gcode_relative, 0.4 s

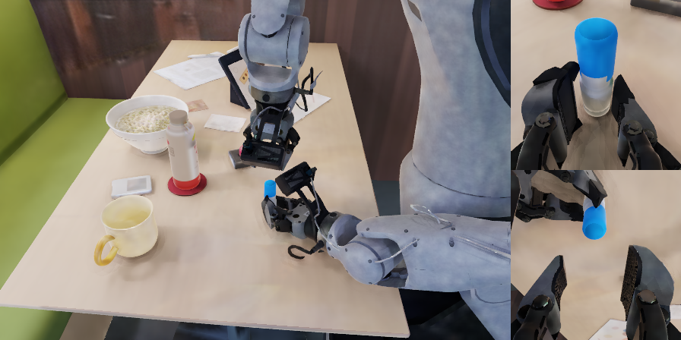R 308 -28 135, 0 0 -100, 97 -23 0, 47. L 302 -19 35, 71 -67 -22, -68 -73 0, 25. Camera 297 596 591, 5 -80 -60, -100 -6 0

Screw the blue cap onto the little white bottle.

T1 G91 G1 X-0.2 Y2.2 Z-9.5 A0.1 B0.4 C5.7 S47.3
T2 G91 G1 X0.0 Y0.0 Z0.0 A0.0 B0.0 C0.0 S0.0
